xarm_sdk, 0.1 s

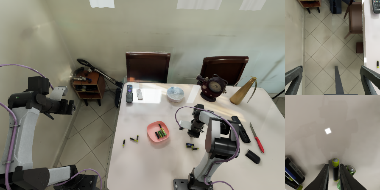R 296 -358 19, 0 -1 -100, 92 -39 1, 16. L 277 356 305, 48 1 -88, -1 -100 -2, 90. Camera -109 -49 885, 64 2 -76, 4 -100 0
right.set_servo_cartesian([295.7, -358.3, 18.8, 179.5, 0.5, 67.1])
right.set_gripper_position(152)
left.set_servo_cartesian([277.0, 356.1, 305.2, -178.9, -28.9, -1.2])
left.set_gripper_position(850)

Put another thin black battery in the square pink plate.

right.set_servo_cartesian([296.8, -358.4, 17.0, 179.4, 0.5, 67.3])
right.set_gripper_position(154)
left.set_servo_cartesian([276.9, 356.2, 305.2, -178.9, -28.9, -1.2])
